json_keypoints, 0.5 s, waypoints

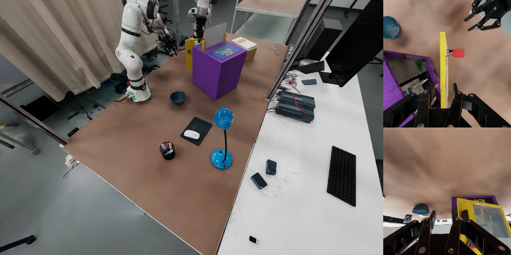R 34 -45 187, 68 -34 -65, 43 90 -1, 40. L 257 29 335, -8 -8 -99, -67 74 -1, 45. Camera 856 -1144 861, -29 51 -81, 87 49 -1
{"right": {"points": [-47.7, -4.8, 265.0, 21.3, -72.1, 187.7, 47.1, -18.3, 186.8]}, "left": {"points": [265.9, 38.0, 453.9, 234.7, 52.4, 334.5, 278.3, 4.7, 334.9]}}

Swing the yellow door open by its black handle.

{"right": {"points": [-37.5, -17.2, 272.3, 37.1, -79.1, 195.5, 59.0, -23.5, 195.2]}, "left": {"points": [265.9, 38.0, 453.9, 235.0, 52.2, 334.5, 278.0, 4.9, 334.9]}}
